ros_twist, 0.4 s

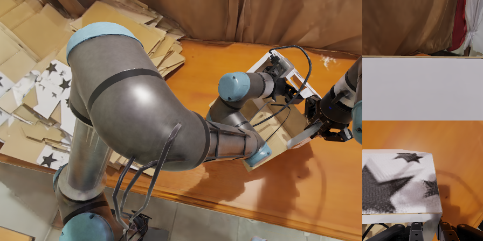R 386 -230 213, -1 2 -100, -81 -58 0, 21. L 588 -205 156, 52 -69 -51, -80 -59 -2, 88. Camera 75 13 772, 44 19 -88, 22 -97 -10

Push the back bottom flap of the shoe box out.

right_twist: {linear: {x: 0.000, y: 0.000, z: 0.000}, angular: {x: 0.00, y: 0.00, z: 0.00}}
right_gripper: {position: 0.000}
left_twist: {linear: {x: -0.047, y: 0.024, z: 0.021}, angular: {x: 0.06, y: 0.03, z: 0.00}}
left_gripper: {position: 0.088}
